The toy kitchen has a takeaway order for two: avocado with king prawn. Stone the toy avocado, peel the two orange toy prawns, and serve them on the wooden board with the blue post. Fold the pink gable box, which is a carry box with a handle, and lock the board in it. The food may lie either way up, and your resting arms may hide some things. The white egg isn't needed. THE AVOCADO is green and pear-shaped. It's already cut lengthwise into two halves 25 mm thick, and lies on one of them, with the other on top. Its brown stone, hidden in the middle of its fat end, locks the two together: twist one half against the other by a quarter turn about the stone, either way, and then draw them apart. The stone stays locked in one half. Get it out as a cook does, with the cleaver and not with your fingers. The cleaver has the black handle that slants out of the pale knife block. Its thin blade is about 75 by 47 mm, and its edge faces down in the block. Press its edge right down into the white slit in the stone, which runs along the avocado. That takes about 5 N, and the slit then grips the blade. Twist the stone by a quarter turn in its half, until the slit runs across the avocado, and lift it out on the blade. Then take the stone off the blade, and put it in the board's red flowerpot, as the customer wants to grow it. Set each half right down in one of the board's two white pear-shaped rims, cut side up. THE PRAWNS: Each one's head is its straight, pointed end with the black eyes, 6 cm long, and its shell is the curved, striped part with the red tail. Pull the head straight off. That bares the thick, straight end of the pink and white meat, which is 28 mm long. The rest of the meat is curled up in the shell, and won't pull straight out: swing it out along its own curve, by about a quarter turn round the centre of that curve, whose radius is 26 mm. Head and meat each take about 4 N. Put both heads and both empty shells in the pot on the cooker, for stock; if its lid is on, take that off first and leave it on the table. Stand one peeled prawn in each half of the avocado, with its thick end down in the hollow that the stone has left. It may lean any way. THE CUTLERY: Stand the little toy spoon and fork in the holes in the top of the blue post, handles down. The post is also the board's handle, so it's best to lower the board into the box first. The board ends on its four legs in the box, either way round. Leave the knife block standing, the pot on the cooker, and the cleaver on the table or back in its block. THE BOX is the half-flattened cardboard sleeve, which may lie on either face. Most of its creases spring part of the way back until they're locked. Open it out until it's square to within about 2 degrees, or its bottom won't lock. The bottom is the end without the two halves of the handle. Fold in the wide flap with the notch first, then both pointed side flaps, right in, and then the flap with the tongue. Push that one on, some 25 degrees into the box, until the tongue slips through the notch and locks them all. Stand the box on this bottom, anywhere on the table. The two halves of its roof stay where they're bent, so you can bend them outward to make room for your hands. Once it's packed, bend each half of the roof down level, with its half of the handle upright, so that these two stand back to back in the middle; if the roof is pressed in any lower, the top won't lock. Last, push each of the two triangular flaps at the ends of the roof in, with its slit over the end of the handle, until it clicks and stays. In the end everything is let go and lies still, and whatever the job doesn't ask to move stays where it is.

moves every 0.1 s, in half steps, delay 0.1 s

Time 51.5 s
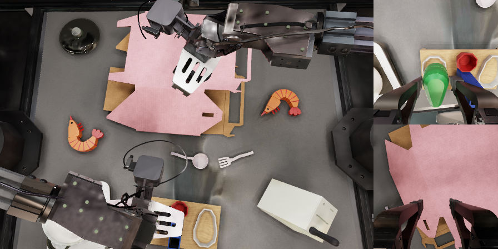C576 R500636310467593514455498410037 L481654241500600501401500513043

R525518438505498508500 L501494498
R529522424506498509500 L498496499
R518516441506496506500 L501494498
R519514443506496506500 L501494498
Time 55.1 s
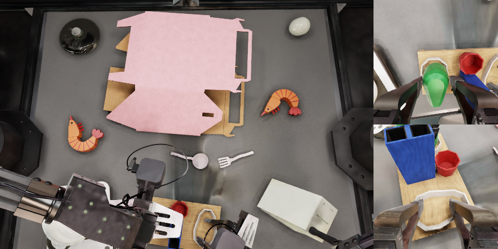C576 R508666231432568529461500408036 L481659240501600500404501526043

R515530507506500494500 L499506502499568502490
R514530508506500494500 L498506503499568502490
R514530508506500494500 L498506503499566502490
R514528508506500494500 L498506503501568503490
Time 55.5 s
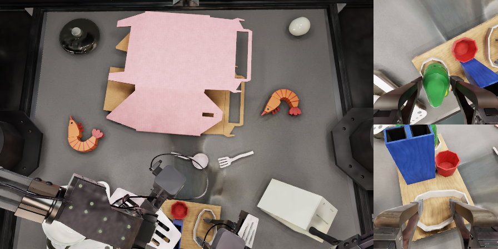C576 R508666231432567529461500408036 L481659239501600500424501565043

R514530508506500494500 L500504504499566502490
R514530508506500494500 L500504504501568503490
R514530508506500494500 L501502503500568500490
R513530506504500493500 L501504503500568500490
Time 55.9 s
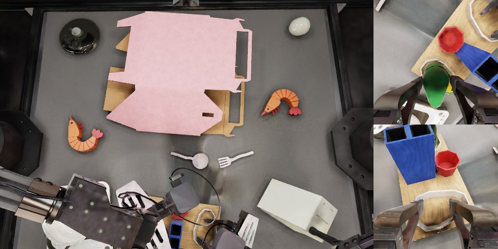C576 R508666231432567529461500408036 L480660239500600500459500591043

R514530508506500494500 L502504504500568500490
R514530508506500494500 L502502501500568500490
R514530508506500494500 L501502503500568500490
R514530508504500493500 L503492499498554499490
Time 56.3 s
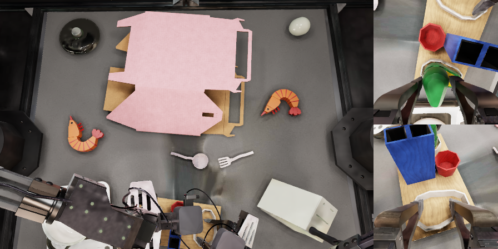C576 R508666231432567529461500408036 L480660238501600500501500600043

R514530508504500493500 L509480496498540496490
R515530507506500494500 L508478498498532496490
R514530508506500494500 L509476496497530493490
R514530508506500494500 L511474497497528493490
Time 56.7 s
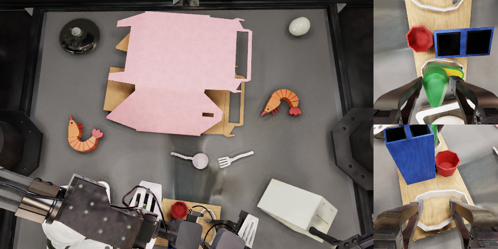C576 R508666231432567529461500408036 L480659238500600500524500597043

R512528507506500494500 L511474497499526494490
R514530508507500493500 L509464496499518494490
R514530508506500494500 L509456496499508494490
R515530507504500493500 L511460497497504493490
